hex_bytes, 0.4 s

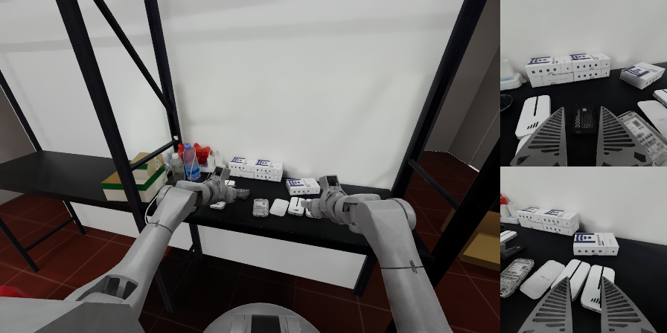R 230 492 633, -8 56 82, 100 0 9, 53. L -48 506 748, 43 47 77, 87 0 -48, 61. Base. Camera 557, 0 46 89, 100 1 0

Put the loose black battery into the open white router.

8008008008008008009038008008008008008008058B777C82D
